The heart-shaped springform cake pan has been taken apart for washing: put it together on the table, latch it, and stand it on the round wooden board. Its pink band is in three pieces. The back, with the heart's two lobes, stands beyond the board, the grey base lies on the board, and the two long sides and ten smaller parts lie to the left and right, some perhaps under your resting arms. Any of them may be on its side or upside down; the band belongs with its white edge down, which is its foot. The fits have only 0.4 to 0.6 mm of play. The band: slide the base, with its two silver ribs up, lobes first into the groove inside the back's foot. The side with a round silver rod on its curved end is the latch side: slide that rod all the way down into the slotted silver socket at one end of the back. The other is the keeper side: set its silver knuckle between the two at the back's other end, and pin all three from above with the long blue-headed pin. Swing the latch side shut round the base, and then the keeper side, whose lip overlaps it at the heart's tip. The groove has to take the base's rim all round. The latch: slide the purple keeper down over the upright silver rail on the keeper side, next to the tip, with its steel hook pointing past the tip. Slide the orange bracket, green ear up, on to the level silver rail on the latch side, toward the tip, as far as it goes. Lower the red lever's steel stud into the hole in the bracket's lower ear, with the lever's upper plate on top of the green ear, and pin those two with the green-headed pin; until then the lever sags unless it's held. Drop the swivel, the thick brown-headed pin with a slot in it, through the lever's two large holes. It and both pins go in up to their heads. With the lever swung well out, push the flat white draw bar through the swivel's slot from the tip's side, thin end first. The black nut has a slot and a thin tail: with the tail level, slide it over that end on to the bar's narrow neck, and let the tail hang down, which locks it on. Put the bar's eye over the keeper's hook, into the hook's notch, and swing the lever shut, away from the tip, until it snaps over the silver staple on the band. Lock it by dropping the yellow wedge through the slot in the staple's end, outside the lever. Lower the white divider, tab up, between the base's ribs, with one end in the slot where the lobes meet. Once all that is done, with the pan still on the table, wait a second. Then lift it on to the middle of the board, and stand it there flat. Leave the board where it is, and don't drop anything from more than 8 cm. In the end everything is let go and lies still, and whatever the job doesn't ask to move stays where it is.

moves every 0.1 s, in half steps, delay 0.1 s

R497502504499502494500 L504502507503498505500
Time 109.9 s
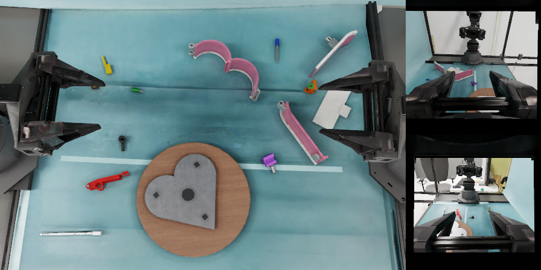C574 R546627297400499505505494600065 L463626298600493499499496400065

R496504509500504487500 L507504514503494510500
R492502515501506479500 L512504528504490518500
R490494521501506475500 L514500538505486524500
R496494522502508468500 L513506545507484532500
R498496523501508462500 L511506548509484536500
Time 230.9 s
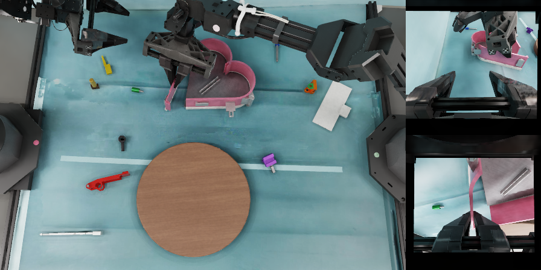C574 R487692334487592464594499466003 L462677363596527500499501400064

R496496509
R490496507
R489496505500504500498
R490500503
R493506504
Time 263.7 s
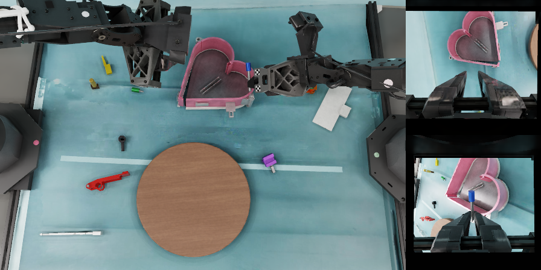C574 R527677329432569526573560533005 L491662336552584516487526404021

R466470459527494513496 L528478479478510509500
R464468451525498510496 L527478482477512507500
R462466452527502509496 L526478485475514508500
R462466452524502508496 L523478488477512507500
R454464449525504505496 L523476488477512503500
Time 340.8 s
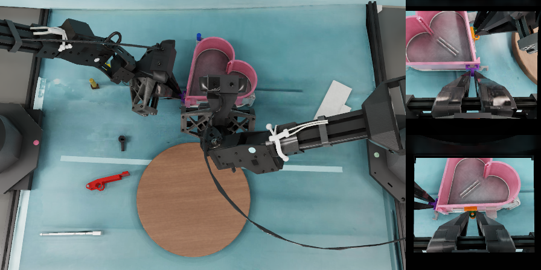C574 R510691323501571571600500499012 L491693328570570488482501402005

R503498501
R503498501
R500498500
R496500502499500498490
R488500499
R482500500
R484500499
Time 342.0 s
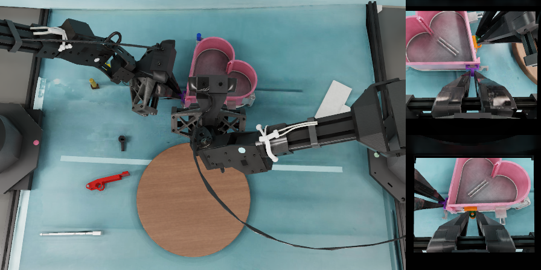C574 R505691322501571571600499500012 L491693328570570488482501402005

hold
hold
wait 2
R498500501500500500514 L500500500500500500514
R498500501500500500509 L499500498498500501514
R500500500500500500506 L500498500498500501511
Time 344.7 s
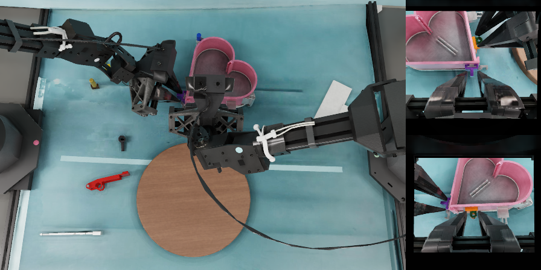C574 R504691323501571571600499499021 L491693328570571487481501402018

R498470470 L471474505
R494460461 L461478506
R513448464498498505500 L454492480502490504500
R537438470497498508500 L453502459503480505500
R533448481497500508500 L465510457501484506500
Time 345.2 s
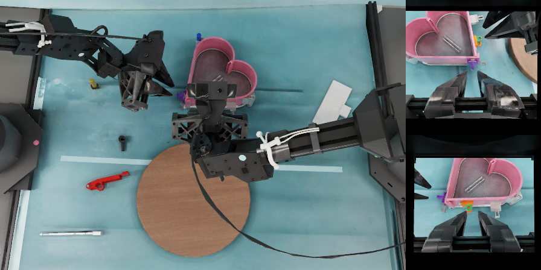C574 R508687318504570571600495499021 L486687328571570492486502401018

R541454484499500507500 L463514445502486508500
R554456482 L452516439503482510500
R563448478499500507500 L444516428504480512500
R541460479499500507500 L457516445503488510500
R532468484 L457518450502490513500
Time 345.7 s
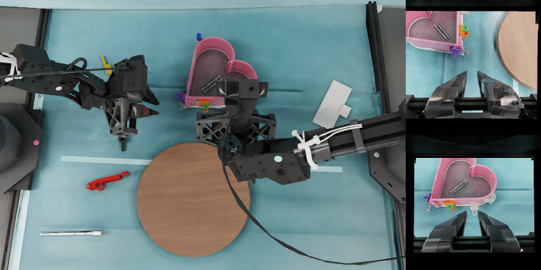C574 R519680316503570571600497499021 L479686316570572503500505400018

R533472486 L448518445501486515500
R538470486 L442520428500488518500
R524476486 L455520446501494515500
R511484490 L452520453498492519500
R503490492 L445522447496490524500
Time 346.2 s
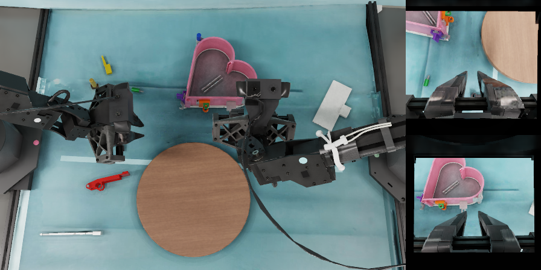C574 R526676314502570571600497499021 L470686305564576510510505401018

R501490493 L438520430494490528500
R500490491 L452520448496494522500
R499490494 L453520452496494527500
R499494494 L453518452495492530500
R498496496 L455514446495494530500
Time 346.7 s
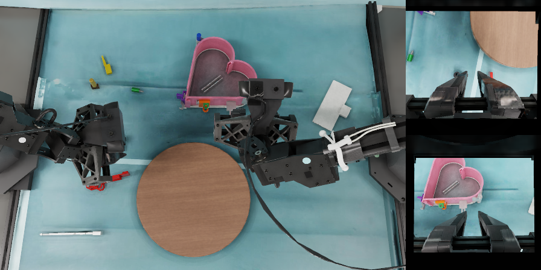C574 R526675314502571571600498499021 L461687294551585510517502401018

L472510462498498519500
L477510471498498519500
L478508473498498519500
L478510473498498519500
L481510476497498517500
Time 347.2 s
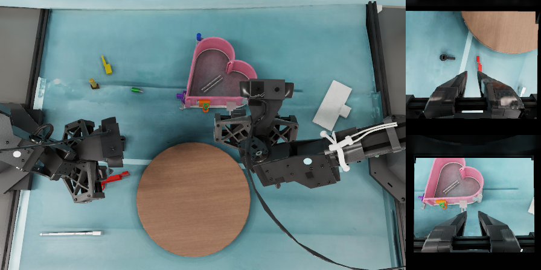C574 R526674313501571571600499499021 L455687285538592508521499402018

L482512482499500516500
L488510490501502511500
L490510489503502510500
L489510487502502513500
L488510486502502513500
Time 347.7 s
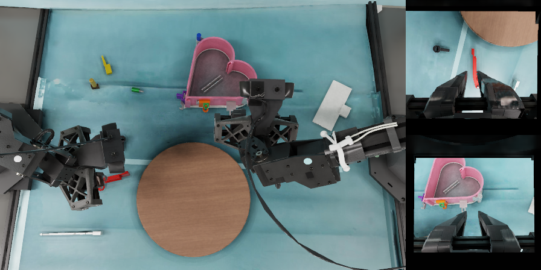C574 R526674313501571571600499499021 L453688282532595506523498403018

L487510487500500513500
L489510492501502511500
L494510496504502507500
L497510499504504504500
L498510501504504503500
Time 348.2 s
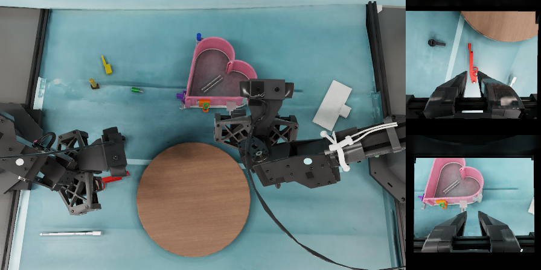C574 R526674313501571571600499499021 L451688280527596505525498403018

L498510501504504503500
L498510501
L496510502
L498504501
hold
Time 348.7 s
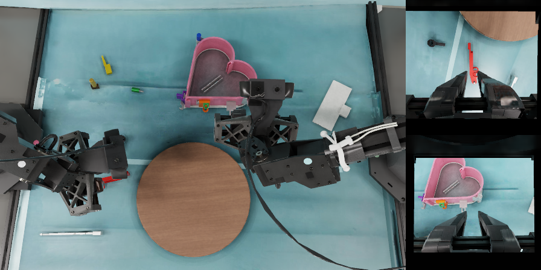C574 R526674313501571571600499499021 L451689280526596506523499403018

hold
L501516502
L504524504
L501526506
L498524510
L498522510
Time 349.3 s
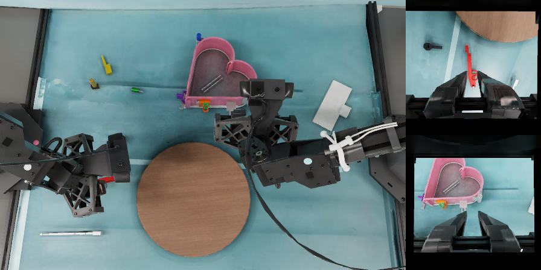C574 R526674313502571571600499499021 L452692279527596505521499402018

L498516510
L498512510
L498512510
L496514511501494502500
L496516511502494504500
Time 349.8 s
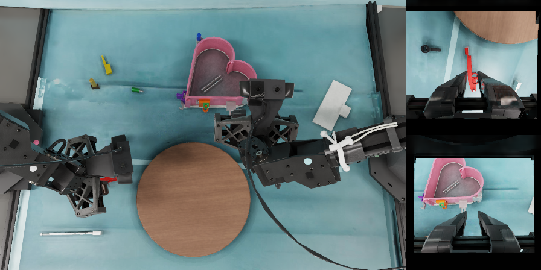C574 R526674313502571571600499499021 L453694279527596505520500402018

L496516509
L497514508
L497508508
L498506510
L496504509
